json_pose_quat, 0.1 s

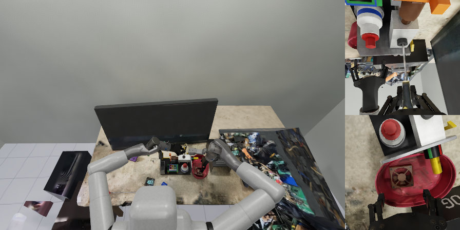R 414 -265 113, 6 19 -98, 96 -26 1, 72. L 492 -138 194, 17 -79 -59, 98 19 3, 15. Camera -82 -40 1149, 70 -2 -72, -2 -100 1
{"right": {"position": [0.414, -0.265, 0.113], "rotation": [0.057, -0.791, -0.604, -0.080], "gripper": 0.072}, "left": {"position": [0.492, -0.138, 0.194], "rotation": [0.359, 0.570, 0.684, -0.280], "gripper": 0.015}}

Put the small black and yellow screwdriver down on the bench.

{"left": {"position": [0.492, -0.136, 0.196], "rotation": [0.353, 0.569, 0.689, -0.277], "gripper": 0.000}}
